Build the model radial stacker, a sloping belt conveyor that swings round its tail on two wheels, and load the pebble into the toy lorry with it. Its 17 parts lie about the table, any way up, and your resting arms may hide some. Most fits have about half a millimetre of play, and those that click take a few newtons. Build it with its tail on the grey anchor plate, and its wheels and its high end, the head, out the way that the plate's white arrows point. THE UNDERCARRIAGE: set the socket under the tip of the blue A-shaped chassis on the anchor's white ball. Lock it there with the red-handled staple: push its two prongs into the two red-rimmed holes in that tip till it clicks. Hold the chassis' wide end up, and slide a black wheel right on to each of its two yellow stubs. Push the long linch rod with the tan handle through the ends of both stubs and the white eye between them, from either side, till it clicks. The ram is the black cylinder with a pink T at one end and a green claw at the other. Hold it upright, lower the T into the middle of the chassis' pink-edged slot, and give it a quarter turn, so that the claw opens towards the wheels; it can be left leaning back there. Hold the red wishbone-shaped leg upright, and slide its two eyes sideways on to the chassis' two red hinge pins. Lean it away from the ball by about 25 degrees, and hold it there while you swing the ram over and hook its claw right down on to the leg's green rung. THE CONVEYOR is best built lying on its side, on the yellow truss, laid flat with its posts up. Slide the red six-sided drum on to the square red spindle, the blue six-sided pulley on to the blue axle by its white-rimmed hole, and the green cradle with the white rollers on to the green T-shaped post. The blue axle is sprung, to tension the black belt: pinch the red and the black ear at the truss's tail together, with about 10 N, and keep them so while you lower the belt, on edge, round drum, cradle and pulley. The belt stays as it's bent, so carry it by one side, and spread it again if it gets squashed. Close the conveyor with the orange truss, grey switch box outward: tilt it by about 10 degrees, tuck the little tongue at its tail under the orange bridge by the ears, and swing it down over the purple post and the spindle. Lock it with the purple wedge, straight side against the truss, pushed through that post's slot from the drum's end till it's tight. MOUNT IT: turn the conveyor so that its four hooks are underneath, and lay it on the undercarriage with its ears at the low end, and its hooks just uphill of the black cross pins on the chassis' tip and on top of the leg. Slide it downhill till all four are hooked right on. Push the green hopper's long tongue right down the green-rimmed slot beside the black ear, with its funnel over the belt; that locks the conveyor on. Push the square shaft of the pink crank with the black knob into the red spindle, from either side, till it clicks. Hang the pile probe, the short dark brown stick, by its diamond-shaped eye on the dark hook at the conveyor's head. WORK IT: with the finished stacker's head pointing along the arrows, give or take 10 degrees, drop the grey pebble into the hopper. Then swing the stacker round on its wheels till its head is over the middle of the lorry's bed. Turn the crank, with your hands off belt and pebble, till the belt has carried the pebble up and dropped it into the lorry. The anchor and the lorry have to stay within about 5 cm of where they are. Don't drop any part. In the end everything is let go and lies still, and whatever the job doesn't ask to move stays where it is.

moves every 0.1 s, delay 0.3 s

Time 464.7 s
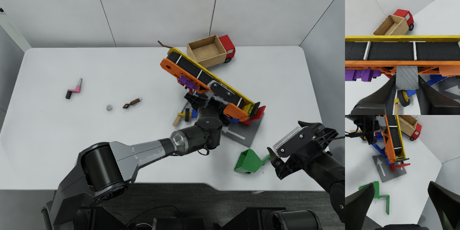C566 R569648299489571569572458556089 L523675341511566574582536455030

L513507494
L512507495
L511508496
L511508496
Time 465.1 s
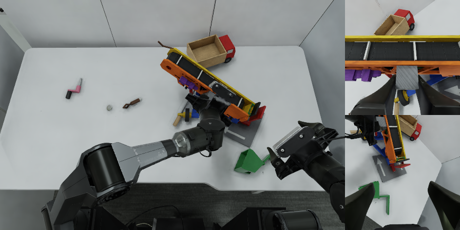C566 R569648299489571569572458556089 L523675340509566575582537457030

L511508496498502498490
L511508496498502498490
L510508496498502498490
L510508496498502498490
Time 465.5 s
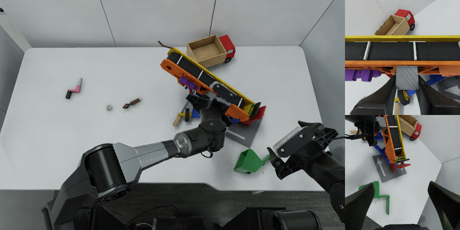C566 R569648299489571569572458556089 L523674340509565575582538457030

L510508496498501498490
L510508496498501498490
L509508496499501497490
L509508496499502497490
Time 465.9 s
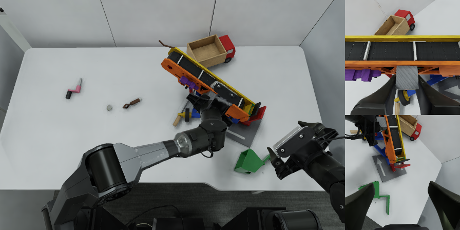C566 R569648299489571569572458556089 L524674340509565575582539457030

L509509496498501497490
L509509495498501497490
L509508496499502497490
L509508496499502497490
L507507497499502497490
L504506498499502497490
L502506499499502497490
L500505500499502497490
L498503501499502498490
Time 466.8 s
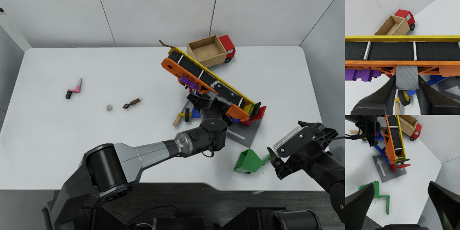C566 R569648299489571569572458556089 L524674340508566575582539457030

L496502502499502498490
L497502501
L498501501
L498501500
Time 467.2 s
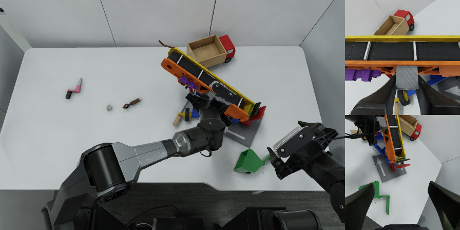C566 R569648299489571569572458556089 L523675340510566575582537456030

hold
hold
hold
hold
hold
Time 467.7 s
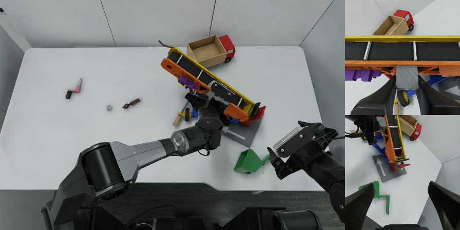C566 R569648299489571569572458556089 L523675341512566574582536455030

hold
hold
hold
hold
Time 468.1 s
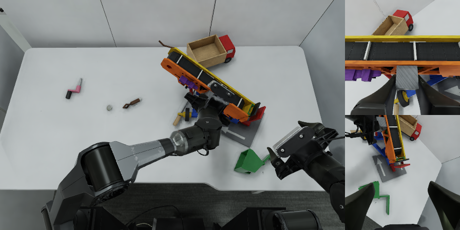C566 R569648299489571569572458556089 L523675341512566574582536455030

L502501499
L505502498
L504502498
L506502496
L509503495
L509503495
L511505494
L514506493
L514506494
L513507494
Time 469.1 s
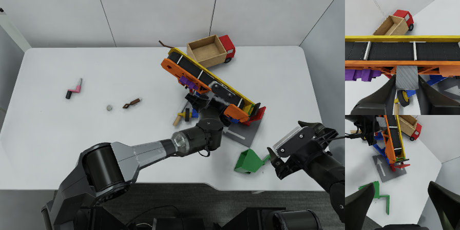C566 R569648299489571569572458556089 L523675340511566575582537456030

L513507495
L513507495499502498490
L513507495499502498490
L513507495499502498490
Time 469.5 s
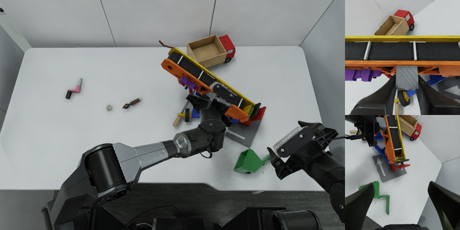C566 R569648299489571569572458556089 L523675340509565575582538457030

L513507495499502498490
L512507496499502498490
L512507496499502497490
L512507496499502497490
L512507496499502497490
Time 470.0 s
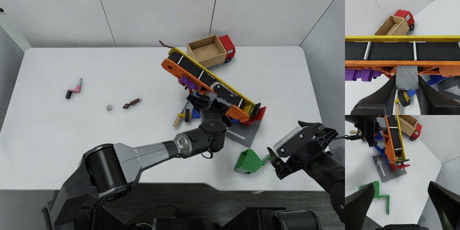C566 R569648299489571569572458556089 L524675340509565575581539457030

L511507496499502497490
L512507496499502497490
L512507496499502497490
L511507496499502497490
L512507496499502497490
L509506497499502497490
L506505498498502497490
L504504499498501497490
L501504500499501497490
L501503500499501498490
L499502501
L491496504
L490496504
L491496503
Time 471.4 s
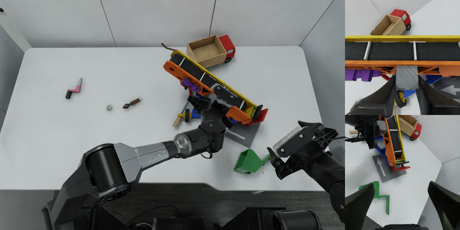C566 R569648299489571569572458556089 L525676339512566574582536455030

L492495503
L492496503
L492496502
L492496502
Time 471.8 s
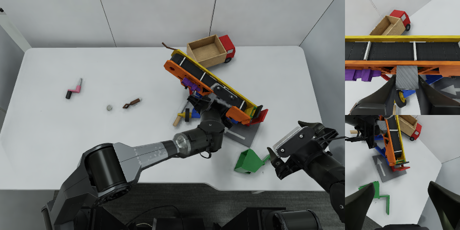C566 R569648299489571569572458556089 L525676339513566574581536454030

L493496502
L495496501
L495497501
L495497501
L496497501
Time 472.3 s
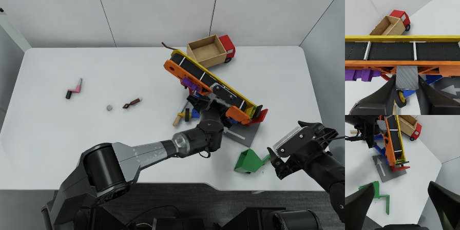C566 R569648299489571569572458556089 L525676340514566574581535453030

L497498501
hold
hold
L502500500
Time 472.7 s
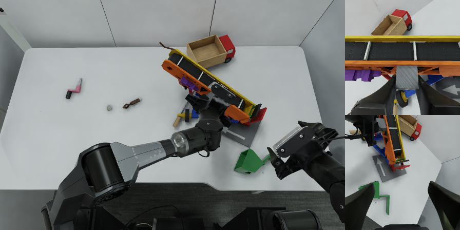C566 R569648299489571569572458556089 L523675340512566574582535455030

L502500500
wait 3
L503502498500499500490
L505503496500498501490
L506504496
L510504495
L509505495
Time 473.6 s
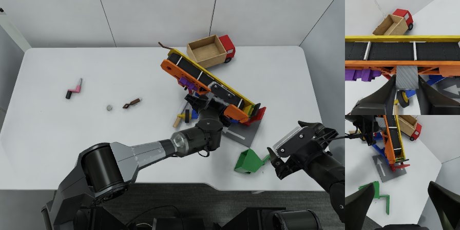C566 R569648299489571569572458556089 L523675340511566574582536456030

L510506495
L510506495
L509505495
L507505496
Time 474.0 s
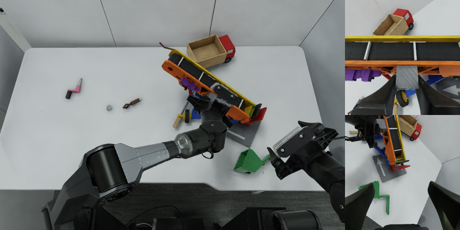C566 R569648299489571569572458556089 L524675339509566575582538457030

L505504497
L505504497
L505504497
L505504497
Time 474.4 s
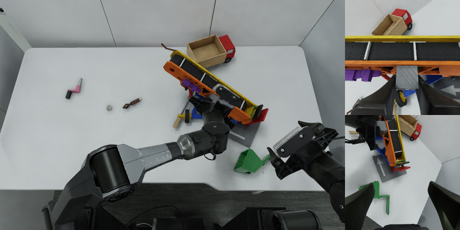C566 R569648299489571569572458556089 L525676339509566575582538457030

L505504498
L504503498
L503502498
L501501499
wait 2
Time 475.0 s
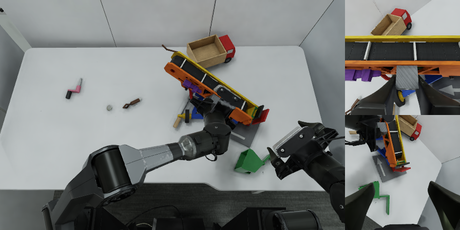C566 R569648299489571569572458556089 L526676338509566575582537457030

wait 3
L500500500500500500514
L500500500500500500512
L500500500500500500510
hold
hold
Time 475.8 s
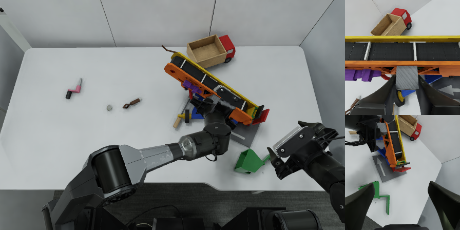C566 R569648299489571569572458556089 L526676338509566575583537457035

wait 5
L499495493
L498490487
L497486481
L495485479
L486486477497500502500
